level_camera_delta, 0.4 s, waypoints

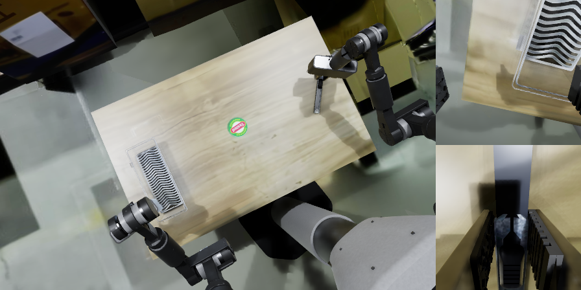R 395 1154 357, 0 100 0, 99 0 -14, 21. L -231 1020 -146, 0 100 -5, 76 4 64, 80. Camera 1169, 0 100 8, 100 0 0

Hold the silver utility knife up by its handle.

R496486504500499499479 L500500500500500500500
